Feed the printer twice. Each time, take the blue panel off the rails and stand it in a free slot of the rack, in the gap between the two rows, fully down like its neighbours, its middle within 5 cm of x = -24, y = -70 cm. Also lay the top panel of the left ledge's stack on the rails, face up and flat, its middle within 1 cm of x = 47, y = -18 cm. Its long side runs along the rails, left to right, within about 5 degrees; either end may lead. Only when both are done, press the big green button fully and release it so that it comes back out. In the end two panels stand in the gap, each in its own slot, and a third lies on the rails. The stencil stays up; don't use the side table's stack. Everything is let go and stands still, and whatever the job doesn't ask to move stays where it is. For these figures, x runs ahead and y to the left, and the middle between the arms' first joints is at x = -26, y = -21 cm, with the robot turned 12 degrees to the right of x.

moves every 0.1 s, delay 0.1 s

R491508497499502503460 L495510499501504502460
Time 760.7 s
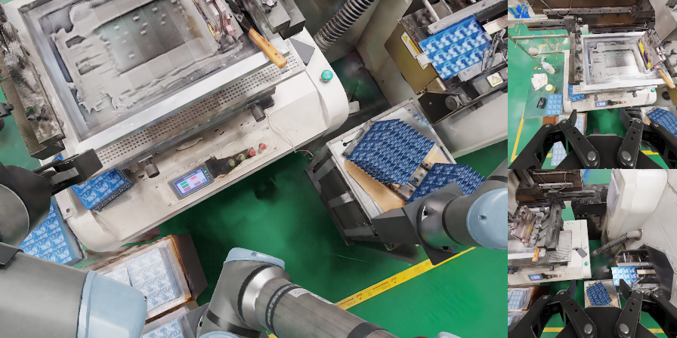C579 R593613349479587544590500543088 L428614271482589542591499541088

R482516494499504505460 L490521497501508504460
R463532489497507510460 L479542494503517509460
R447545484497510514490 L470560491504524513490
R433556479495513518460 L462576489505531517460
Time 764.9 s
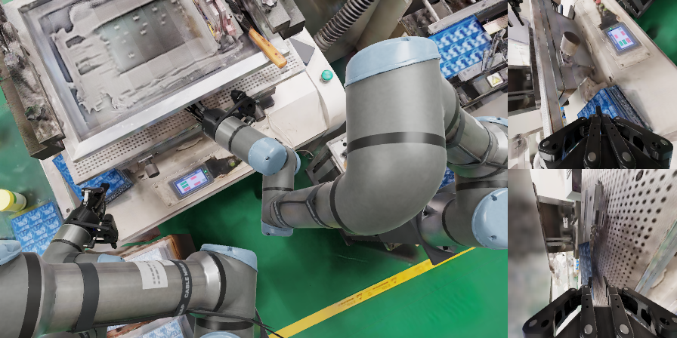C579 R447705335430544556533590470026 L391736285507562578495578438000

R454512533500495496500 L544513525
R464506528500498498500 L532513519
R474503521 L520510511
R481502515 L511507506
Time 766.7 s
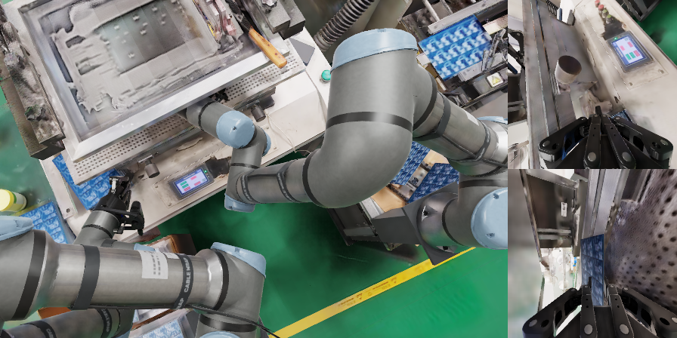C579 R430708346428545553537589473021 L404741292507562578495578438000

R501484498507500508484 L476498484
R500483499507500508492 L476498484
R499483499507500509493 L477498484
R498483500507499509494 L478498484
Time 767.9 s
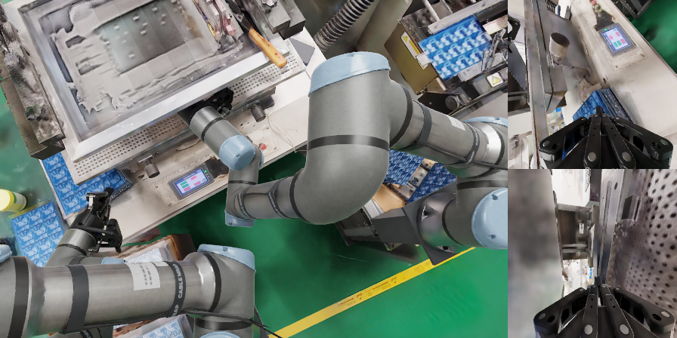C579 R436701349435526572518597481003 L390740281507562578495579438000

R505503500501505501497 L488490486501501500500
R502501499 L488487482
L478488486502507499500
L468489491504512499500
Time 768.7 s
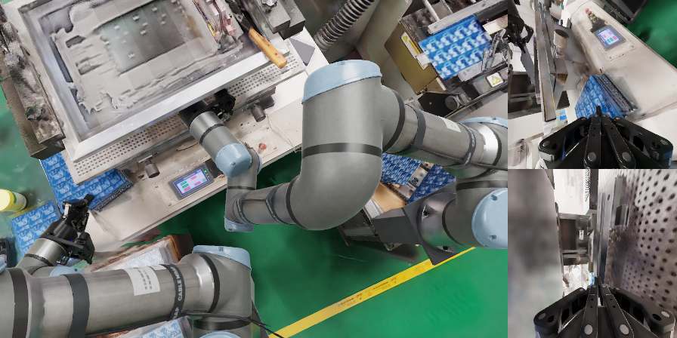C579 R438702349440524576516597481002 L376737276521558579488582444000

L410490514512538493500
L410489514512538493500
L425496511512537493500
L441502508511536493500
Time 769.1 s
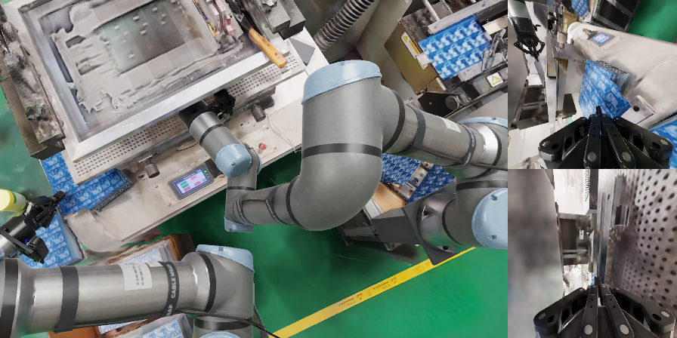C579 R438702349439524576516597481002 L356736278545550574477587456000

L462510505511534494500
L478517502510531494500
L490515500507523496500
L496511500505515497500
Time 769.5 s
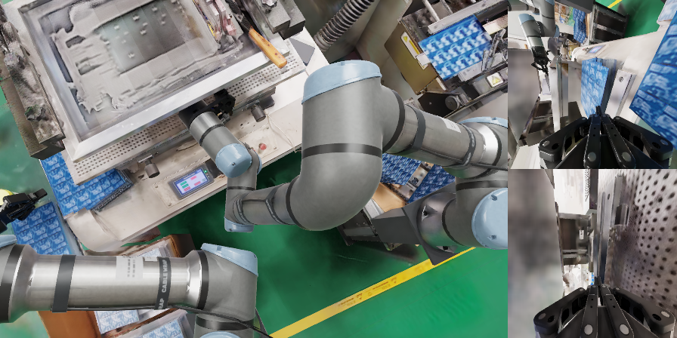C579 R437702349439524576516597481002 L344738279567541562471591471000

L499507500503509498500
L500503500501505499500
hold
hold
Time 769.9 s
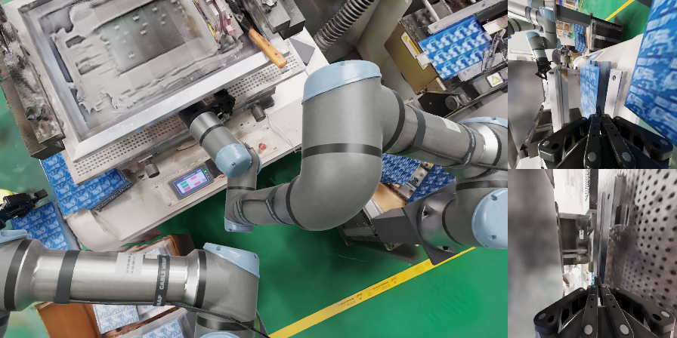C579 R437702349439524576516597481002 L343741278574537556470593477000

hold
hold
hold
hold
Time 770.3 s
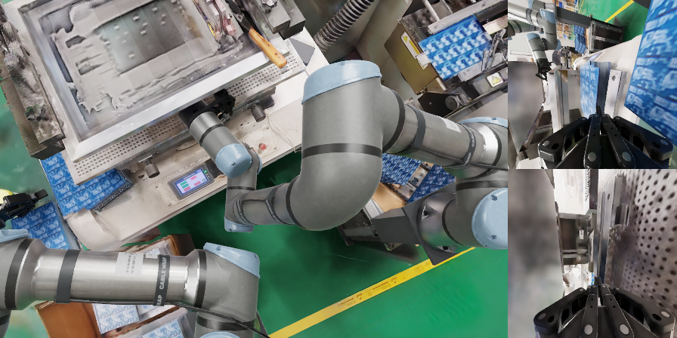C579 R437702349439524576516597481002 L343741278574537556470593477000

hold
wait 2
R500501500500500500524 L500500500500499500528
R500501500500500500524 L500500500500499500528
R500504501497500498524 L500500500500499500528
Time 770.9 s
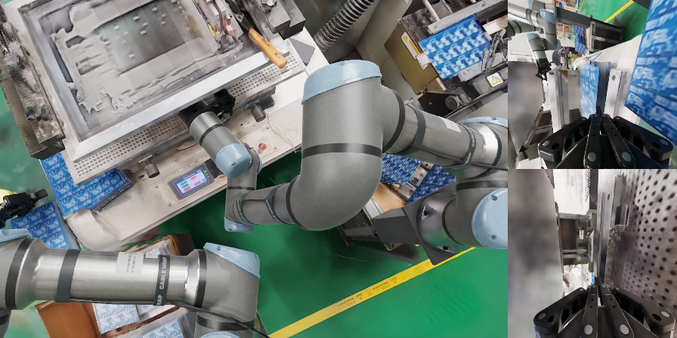C579 R438702349439524576516597481002 L343741278574537555470593477000

R500507501495500497524 L500500500500499500528
R500513500490500493515 L499499500500500500517
R500516500485500490500 L499498500
R500518500484500489500 L498498500
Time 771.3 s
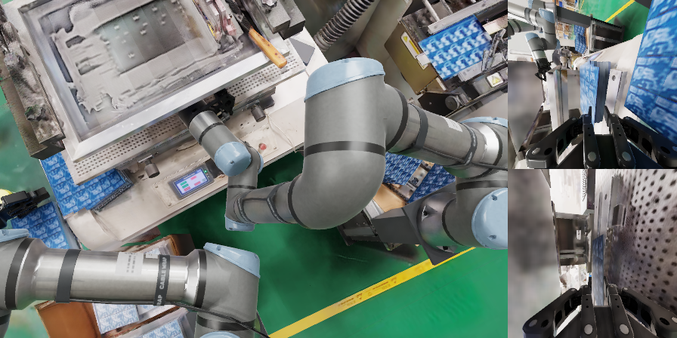C579 R437704350440529575519596478026 L344741279574537556471593477028

R500518500484500489500 L498498500
R506513494488498491500 L499499499
R511509487492496494500
R520505490495490496500
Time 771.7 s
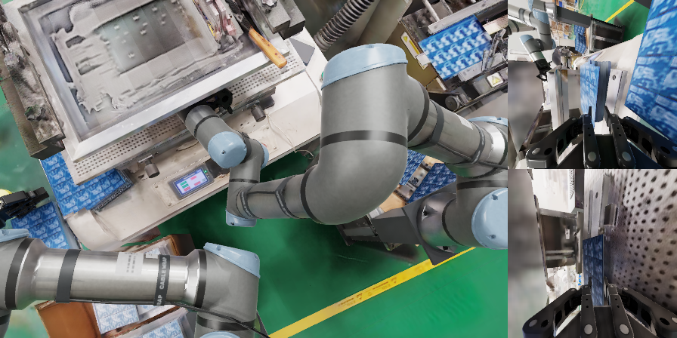C579 R438708349443543570528590467026 L343741279574537556471593477028

R527502496497486498500
R525500505498485499500
R521500512499485500500
R511500515500489500500 L505500497501503500500
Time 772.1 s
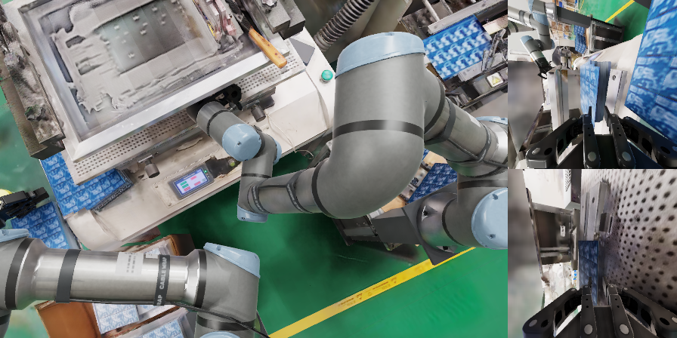C579 R443709348438547563533588466026 L343741279574537556470593477028

R502500515500493500500 L510501494500506500500
R497500513500496500500 L516501498500506500500
R494500510 L520501503500505500500
R494500507 L524500509500503500500
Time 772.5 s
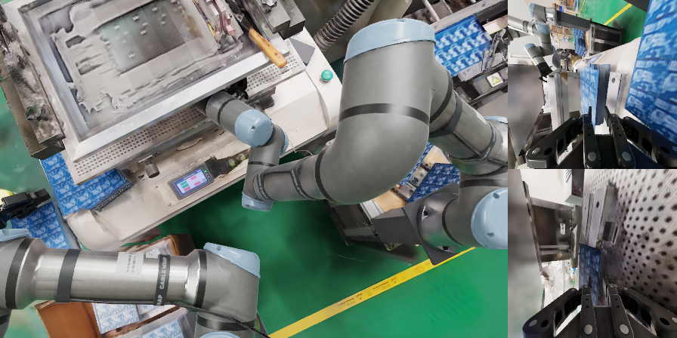C579 R445709352434547558535588469026 L345741278576537553470593478028

R495500504 L524499513
R496501502 L519498511
R498501501 L513498509
L507498506
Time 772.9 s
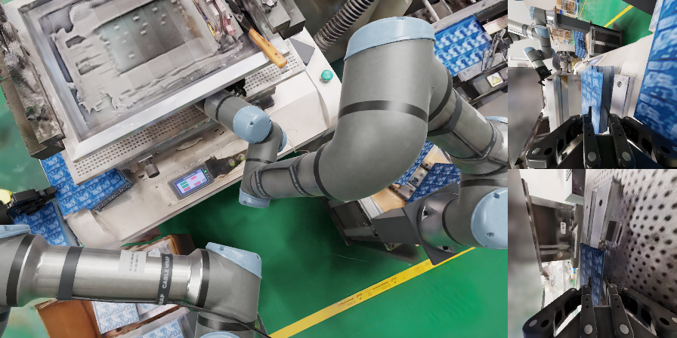C579 R443709353434547558536588469026 L351741280577537552469593479028

L503498504
L501499503
L501499502
L500499502
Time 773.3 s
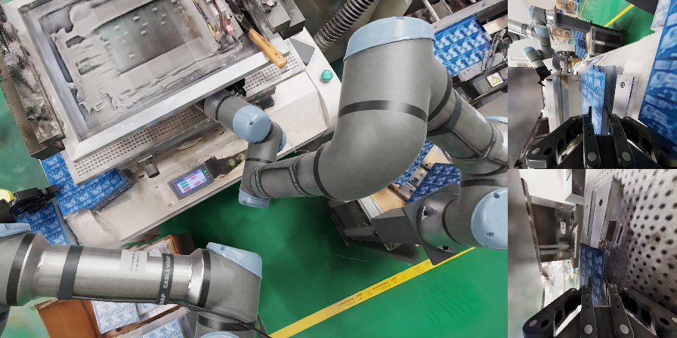C579 R443709353434547558536588469026 L352741281577537552469593479028

L500499502
L500498502
L500498502
L500498501
L500498501
L500499501
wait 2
R501494499502500502474 L499494501501500499472
R501489499503500505474 L499489500502500498472
R502486499505500507474 L498486499503500498472
R502485498505500509490 L498484499504500497490
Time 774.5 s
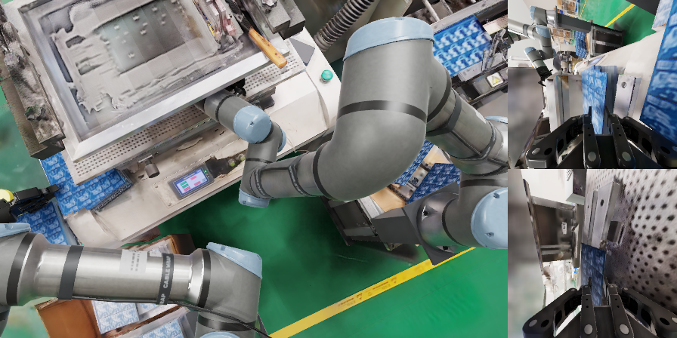C579 R443708353433545558534589470021 L352740281577536552470593480023

R501484498506500509484 L499484499504500497483
R500483499506501510494 L499483500504500497495
R499483500506501510495 L501484501504500496500
R498483501506501510495 L502485501504500496500
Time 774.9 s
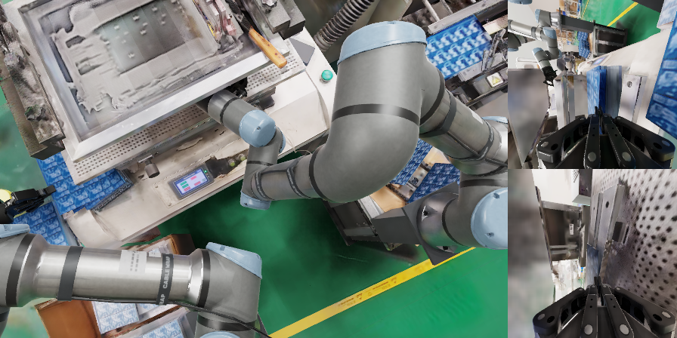C579 R444704353430538560527593474004 L352736281578533553472594483004

R501483498505500508496 L495479497503500497497
R504483495503500505497 L487473493
R505487495502500503498 L477472486
R504492495 L469473481
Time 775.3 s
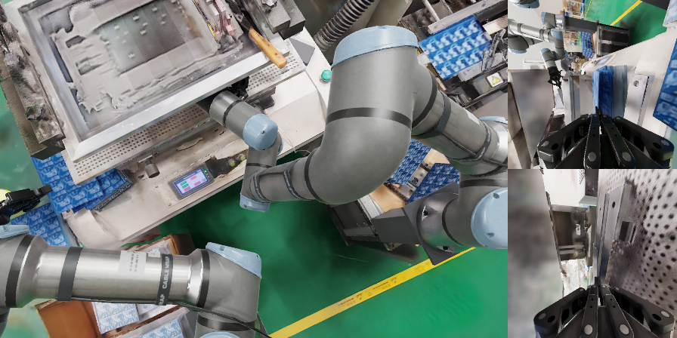C579 R444701353428530562520595477002 L351731280579529554474596485002

R502493496 L474480484
R501495498 L481487488
R500496498 L489493493
R500497499 L494497496
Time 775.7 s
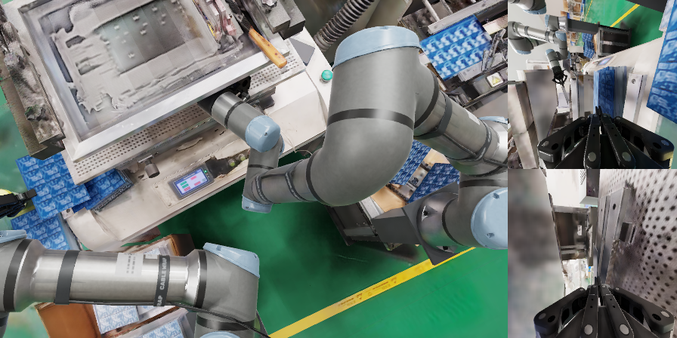C579 R445699353428529562520596478002 L345726276579529554475596486002

R500497499 L497499498
R500498499
R500498499 L501502501
R500498499 L502502501
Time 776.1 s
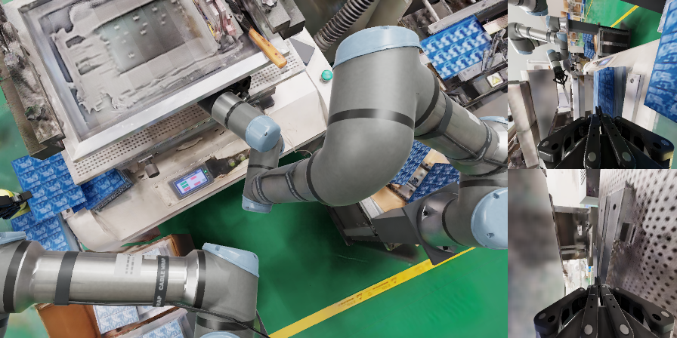C579 R445699353428529562519596478002 L343725275579529554475596486002

R499498499 L503503502
R499498499 L503502502
R499498499 L503502502
L503502502
L503502502
L502501502
L502500502
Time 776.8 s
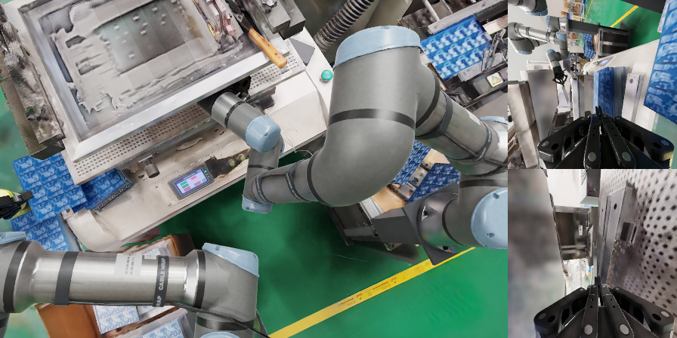C579 R445699352427529562519596478002 L344725275579529554475596486002

hold
hold
hold
hold
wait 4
